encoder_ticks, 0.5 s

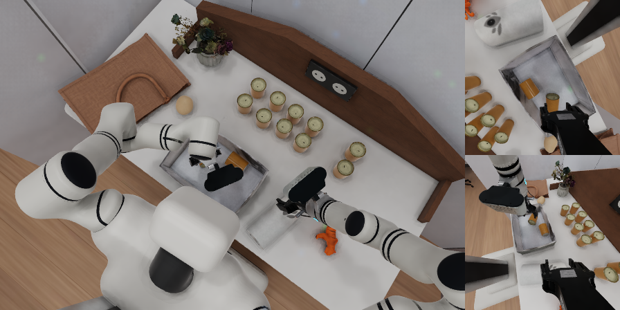R joints 89 57 -18 109 -28 5 -58, 288 -92 176, 11 43 -89, 97 -25 0, 59. L joints -37 -110 123 106 -31 -113 57, 248 172 98, 9 15 -98, -86 51 0, 59. Camera 76 -66 1118, 22 17 -96, 59 -81 -1
3061,2696,1846,3293,1725,2106,1383,59,1624,800,3443,3258,1690,759,2701,59

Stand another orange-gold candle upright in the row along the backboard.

3061,2696,1846,3293,1725,2106,1383,60,1696,953,3275,3133,1462,910,2945,60
